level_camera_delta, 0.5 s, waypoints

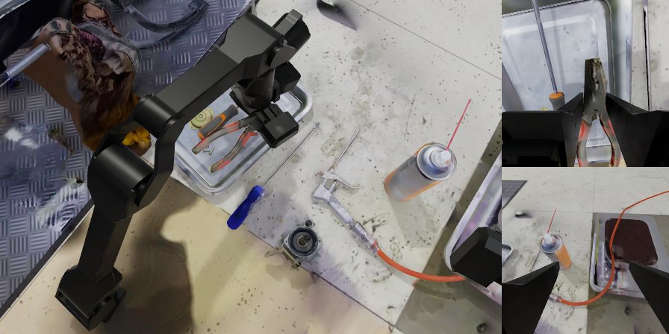R 347 478 44, 37 65 66, 87 2 -50, 86. L 11 688 325, 1 100 0, 58 0 -81, 22. Camera 749, 0 95 30, 100 0 0

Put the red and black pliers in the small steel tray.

R499500501500500499500 L502512500500500500478
